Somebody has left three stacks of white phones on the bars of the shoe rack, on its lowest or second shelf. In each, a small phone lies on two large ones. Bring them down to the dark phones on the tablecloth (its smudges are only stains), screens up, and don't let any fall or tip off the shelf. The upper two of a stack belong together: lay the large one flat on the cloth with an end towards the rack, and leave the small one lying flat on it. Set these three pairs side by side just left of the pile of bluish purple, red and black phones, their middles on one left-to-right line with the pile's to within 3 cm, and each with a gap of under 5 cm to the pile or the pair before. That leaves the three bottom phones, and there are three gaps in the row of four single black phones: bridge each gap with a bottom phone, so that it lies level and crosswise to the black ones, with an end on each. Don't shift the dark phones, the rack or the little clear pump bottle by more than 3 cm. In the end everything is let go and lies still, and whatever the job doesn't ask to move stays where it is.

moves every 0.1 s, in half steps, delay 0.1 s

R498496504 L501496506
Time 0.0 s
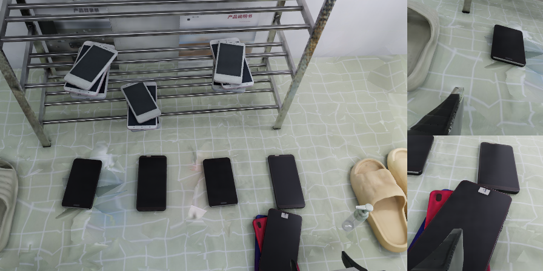C558 R572699300492544589598488515100 L427694284499533595598482507101

R495492510498498498500 L503492510496502500500
R488482523496494498500 L504484524494504501500
R485470535496494498500 L504474539492504499500
R475458550498492500500 L507462557494504499500
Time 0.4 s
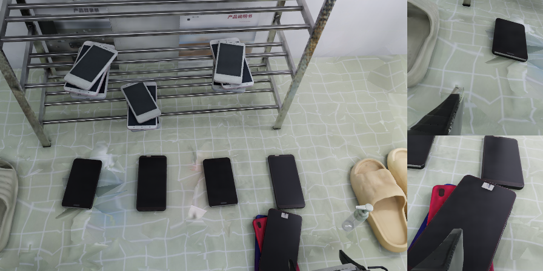C558 R570699302491549587598488517100 L428694286500538592598482507101

R470452561498490500500 L507456569494504501500
R463452571500488500500 L508454579496504502500
R461450575500490500500 L510454585498504502500
R466460563502492500500 L509462573500504502500
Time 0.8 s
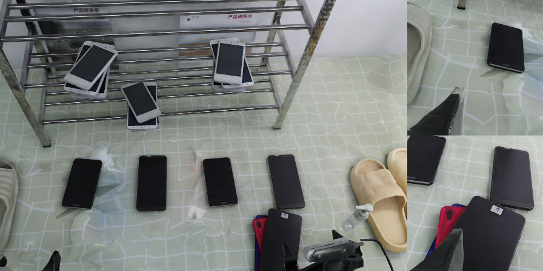C558 R566694310487553584597488523100 L429689295502543590598483506101

R466462565502494502500 L511464573500504504500
R465462569502494500500 L512466580
R461458575502492500500 L512464588499504506500
R471468553504494500500 L510472563
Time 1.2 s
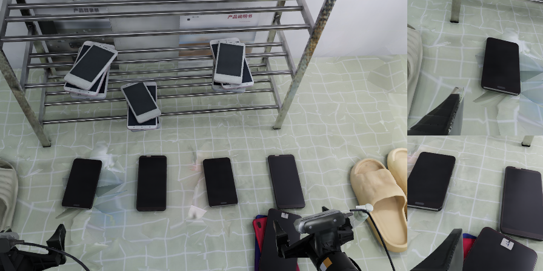C558 R560688322483554582596490527100 L430684309503546589599485505101

R471470553504496502500 L510472563
R468470561 L511472571500502504500
R463462573504496502500 L514466586500502504500
R471468555506496501500 L512472563
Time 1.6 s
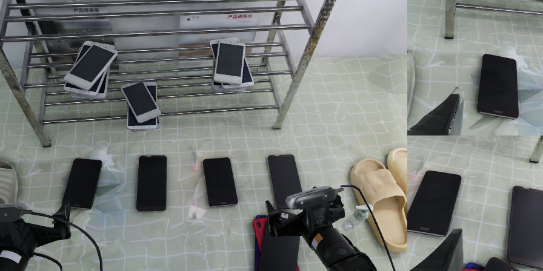C558 R556684331481555581596492528100 L431680320503547588599488503101

R471470555506496501500 L512478561502504504500
R468468561506496503500 L513476570501504506500
R461462573506498503500 L516472584501506506500
R471470553506498503500 L512478561
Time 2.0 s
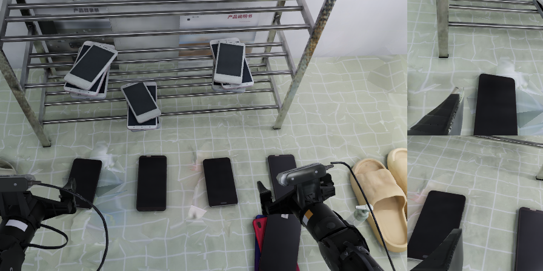C558 R551680341479555581595493530100 L433677331504547588600490501101

R471472553 L512480559500506504500
R468472559504500502500 L514480568500506504500
R463466571504500504500 L516476582501508506500
R473476550 L512482559501508506500
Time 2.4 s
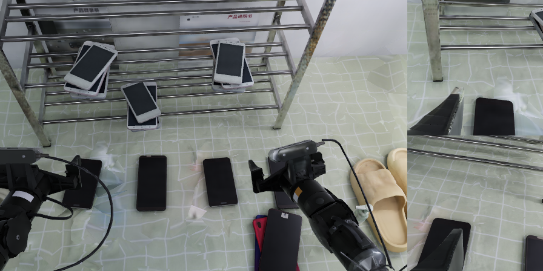C558 R546676351477553582595495530100 L434673342505546588600492499101

R473478550504502502500 L512482559501510506500
R471478555504504502500 L514480568501512506500
R465472567504504502500 L514474582503512506500
R475478550 L510482559504510502500
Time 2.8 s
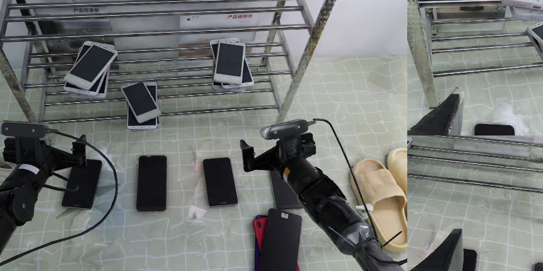C558 R541672360477551583596498528100 L436670353507546589600497493101

R475478550504504502500 L508480559504510502500
R473474556504506502500 L508476567506510503500
R467468567504506504500 L510468579506512505500
R477476548 L508478559504508502500
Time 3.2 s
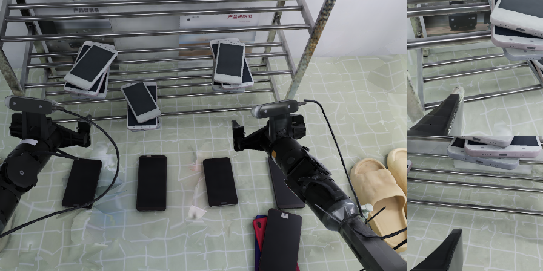C558 R537667370478549585597500525100 L438666364512543590599500487101

R477476550504504500500 L507478551502506500500
R474472558504506502500 L507476551502506498500
R470468563504506504500 L509472555502506498500
R479476546504504502500 L506482539
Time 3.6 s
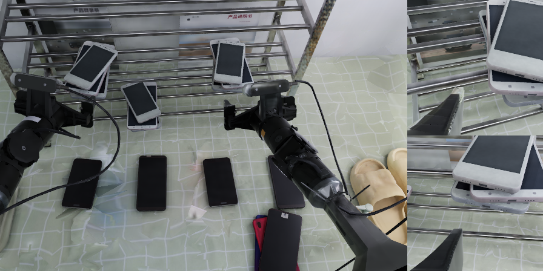C558 R533664378480547586597501523100 L439662372514542590599500484101

R484480539 L503488526
R487480535502502500500 L502492518
R487478535 L502492516
R489482529502502498500 L501492514
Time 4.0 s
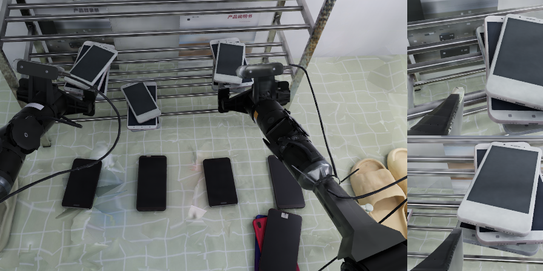C558 R530660386481545587598503521100 L439660376515541590599501483101

R490484523 L501494512
R492490517 L503496510
R493490513 L501498506
R495490514 L502500504
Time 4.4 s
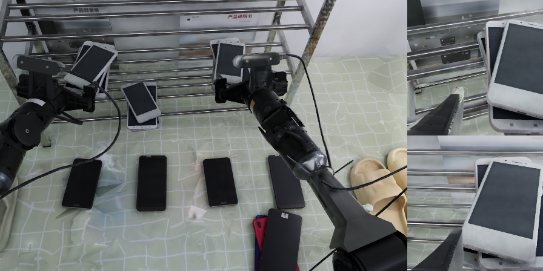C558 R529658389481544588598502520100 L439659378515541590599500483101

R495488514 L502500504
R495486514 L502500504
R497490512 L502500504
R499494508
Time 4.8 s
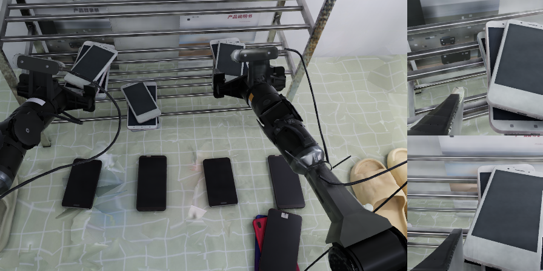C558 R528656391481544588598502520100 L439659378515542590599500483101

R502496504
R502498502
R502498502
R502496502
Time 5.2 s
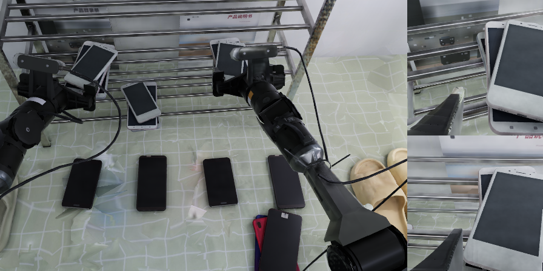C558 R528656391481545587598502520100 L439659378516542590599500483101

hold
hold
hold
hold
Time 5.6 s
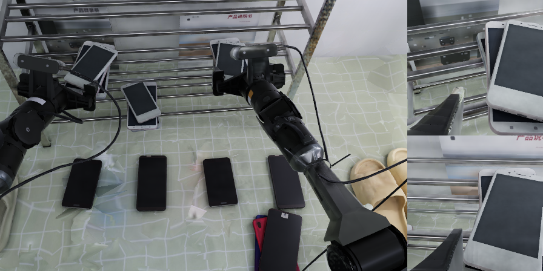C558 R528656391481545587598501521100 L439659378516542590599500483101

hold
R495506508 L505504509
R493510513 L509508515
R490516519 L514514523
R488518521500498500500 L517518528
R488518525502496498500 L519516530502498502500
